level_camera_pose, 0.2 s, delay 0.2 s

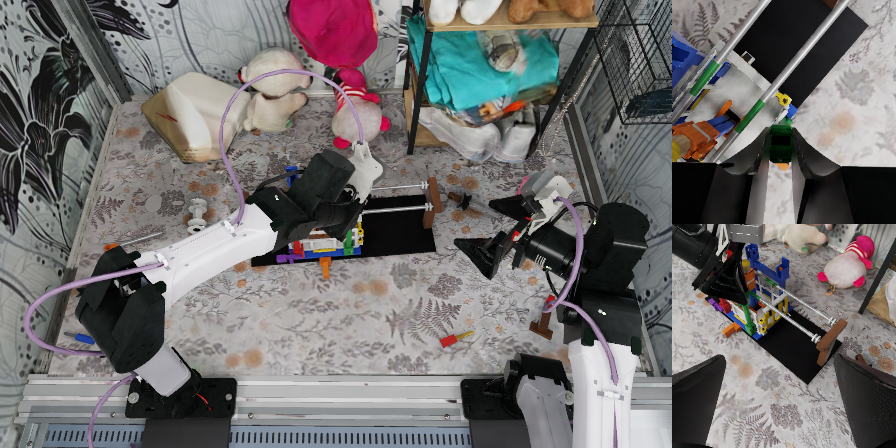R 200 671 373, -72 15 67, 68 0 73, 89. L 0 806 459, 50 71 50, 69 2 -73, 16. Camera 963, -3 87 49, 100 3 0
R550668343428515567568500573089 L500701365550571550569502427016

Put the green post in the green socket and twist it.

R550668343428515567568500573090 L501701362570570515520501402000
